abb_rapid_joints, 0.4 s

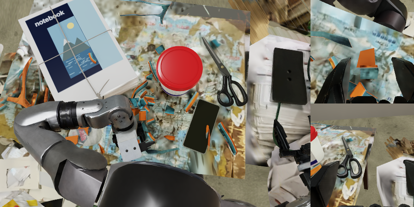R joints 2 -25 -56 -33 18 54 66, 237 -279 174, 89 35 -28, 35 -93 -5, 81. L joints -35 68 -50 -43 4 7 -84, 91 94 53, -38 -20 -90, -50 87 1, 50. Camera 63 20 704, 24 6 -97, 26 -97 0
T_ROB_R: MoveAbsJ [2.4,-24.7,-55.9,-32.7,17.7,54.4,65.9], vmax, fine, tool0;
T_ROB_R: g_MoveTo 81.4;
T_ROB_L: MoveAbsJ [-34.8,67.9,-50.2,-43.5,3.7,7.0,-84.4], vmax, fine, tool0;
T_ROB_L: g_MoveTo 50.2;

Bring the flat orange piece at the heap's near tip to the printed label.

T_ROB_L: MoveAbsJ [-32.4,64.9,-54.2,-38.6,9.8,3.9,-81.5], vmax, fine, tool0;
T_ROB_L: g_MoveTo 50.4;
